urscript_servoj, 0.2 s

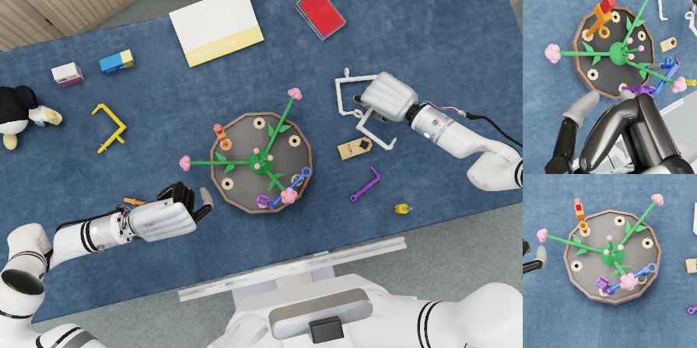R joints 33 -72 7 -77 -98 44 -7, 404 -274 87, -13 25 -96, 78 63 5, 10, tips -19 104 110, -36 115 135, -30 83 79, -44 83 63, -60 81 54. L joints -48 -78 21 -56 127 110 34, 297 157 238, 22 -50 -84, -28 -86 43, 25, tips 17 97 121, 42 120 139, 32 81 77, 43 81 61, 56 86 48. Camera 225 42 1008, 10 -2 -99, -24 -97 0
servoj([0.5753, -1.2643, 0.1189, -1.3469, -1.7038, 0.7749, -0.1298]) # right
rq_move(229) # right
set_thumb([-0.019, 0.104, 0.110]) # right
set_index([-0.036, 0.115, 0.135]) # right
set_middle([-0.030, 0.083, 0.079]) # right
set_ring([-0.044, 0.083, 0.063]) # right
set_little([-0.060, 0.081, 0.054]) # right
servoj([-0.8398, -1.3583, 0.3671, -0.9830, 2.2199, 1.9231, 0.5953]) # left
rq_move(190) # left
set_thumb([0.017, 0.097, 0.121]) # left
set_index([0.042, 0.120, 0.139]) # left
set_middle([0.032, 0.081, 0.077]) # left
set_ring([0.043, 0.081, 0.061]) # left
set_little([0.056, 0.086, 0.048]) # left

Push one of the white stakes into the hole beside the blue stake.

servoj([0.6675, -1.2416, 0.1066, -1.3618, -1.7324, 0.7360, -0.0031]) # right
rq_move(255) # right
servoj([-0.8376, -1.3508, 0.3219, -1.0045, 2.2012, 1.9165, 0.4877]) # left
rq_move(194) # left
